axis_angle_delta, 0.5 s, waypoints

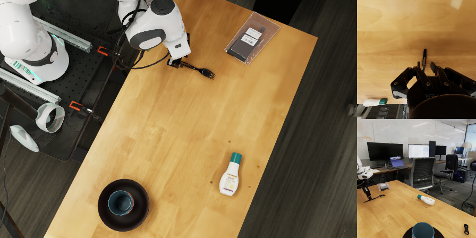R 404 241 33, 20 0 -98, -2 100 0, 40. Camera 648 -285 1420, -11 22 -97, 90 44 0

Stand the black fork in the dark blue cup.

position: 0.2 0.0 -1.8; rotation: -0.29 -0.64 -0.71 0.2; gripper: 4.0
